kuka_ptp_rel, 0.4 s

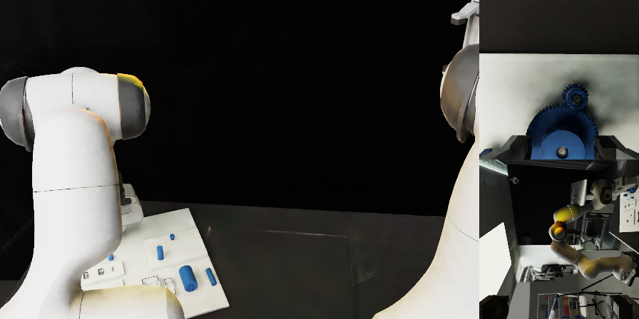R joints 7 6 -44 -95 67 32 17, 401 -310 615, -40 91 -10, 4 -10 -99, 78. L joints 11 35 6 -122 -9 157 47, 535 421 31, 0 0 -100, 38 -92 0, 48. Camera -387 31 880, 84 3 -54, 4 -100 0

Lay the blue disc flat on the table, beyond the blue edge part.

L: PTP_REL {A1 -0.14, A2 0.03, A3 0.14, A4 -0.03, A5 -0.22, A6 0.09, A7 0.39}
L: GRIP(28.9)
